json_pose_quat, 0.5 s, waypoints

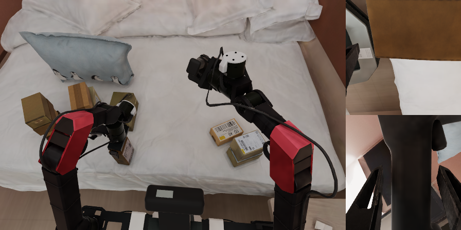R 507 -48 430, 81 51 -27, -50 37 -79, 44. L 305 248 154, -1 10 -100, 99 -11 -2, 100. Camera 3 -6 919, 52 6 -85, 8 -100 -2
{"right": {"position": [0.507, -0.048, 0.430], "rotation": [0.591, -0.551, 0.578, -0.117], "gripper": 0.044}, "left": {"position": [0.305, 0.248, 0.154], "rotation": [0.039, -0.744, -0.666, -0.028], "gripper": 0.100}}

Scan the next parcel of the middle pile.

{"right": {"position": [0.507, -0.048, 0.431], "gripper": 0.000}, "left": {"position": [0.304, 0.215, 0.181], "rotation": [0.171, -0.777, -0.588, -0.147], "gripper": 0.101}}
